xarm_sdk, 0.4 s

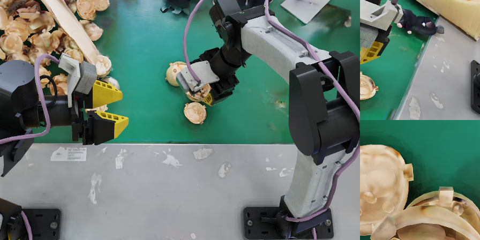R 310 -112 26, -21 38 -90, 86 50 1, 52. L 209 65 181, 12 -97 -20, -81 -21 55, 76. Camera -7 -8 849, 28 -6 -96, -1 -100 6
right.set_servo_cartesian([310.3, -112.2, 25.8, 179.1, -25.4, 120.6])
right.set_gripper_position(472)
left.set_servo_cartesian([209.0, 64.9, 180.6, 110.0, -54.0, -9.3])
left.set_gripper_position(687)

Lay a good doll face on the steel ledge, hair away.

right.set_servo_cartesian([312.8, -114.1, 66.1, 177.9, -25.6, 121.1])
right.set_gripper_position(361)
left.set_servo_cartesian([206.7, 40.4, 200.6, 95.8, -62.0, -2.8])
left.set_gripper_position(688)
